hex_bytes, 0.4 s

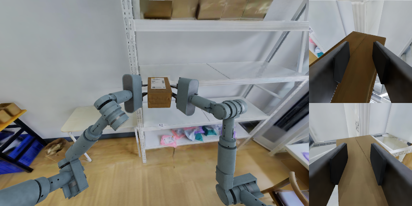R 101 299 515, -34 28 90, 1 96 -30, 37. L -48 294 510, 31 36 88, -1 -92 38, 38. Base. Camera 883, 1 61 79, 100 -1 0

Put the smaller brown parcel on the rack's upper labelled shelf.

7FB6E579E8008008009757BB90E79B8047FF7FF97B800800800
